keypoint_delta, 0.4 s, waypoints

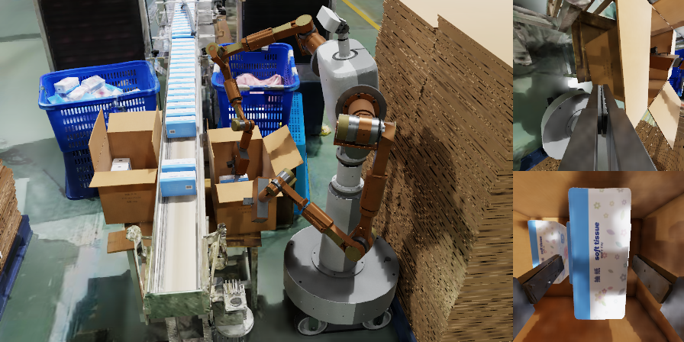R -104 1312 1870, -27 96 -4, -18 -1 98, 69. L -12 1178 1483, -23 74 63, 3 -64 77, 0. Camera 1490, 0 56 83, 100 0 0

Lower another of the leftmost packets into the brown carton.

R496420482502501495501501504 L504503499500501500500501500
